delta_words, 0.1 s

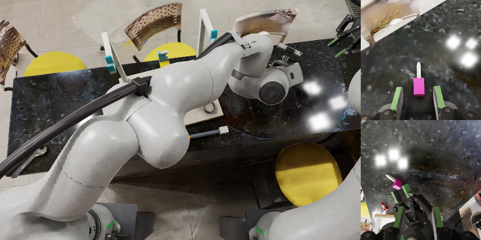R 520 745 508, -48 86 -17, 34 0 -94, 36. L 360 887 509, 33 71 62, 88 0 -47, 39. Camera 917, -1 95 32, 100 1 0

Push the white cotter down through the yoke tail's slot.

R right 0 close 1 L right 5 down 6 away 6 tipaway 0
